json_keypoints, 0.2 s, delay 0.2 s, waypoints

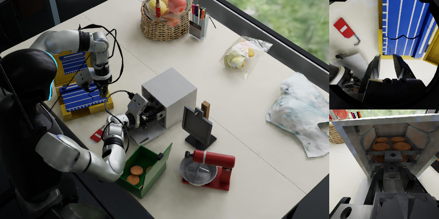R 395 -29 43, 95 0 -30, 0 -100 1, 30. L 293 131 72, -9 4 -100, 34 94 0, 28. Camera -203 -794 1200, 42 49 -76, 77 -64 0
{"right": {"points": [280.9, -29.1, 79.3, 395.3, -4.2, 43.1, 395.5, -54.1, 43.7]}, "left": {"points": [304.3, 126.9, 191.8, 301.6, 153.9, 72.4, 285.3, 108.7, 72.2]}}

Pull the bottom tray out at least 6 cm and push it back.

{"right": {"points": [290.0, -29.7, 78.1, 404.6, 1.7, 41.3, 403.9, -64.0, 41.8]}, "left": {"points": [304.2, 127.1, 191.3, 301.2, 153.8, 72.0, 285.1, 109.4, 71.8]}}
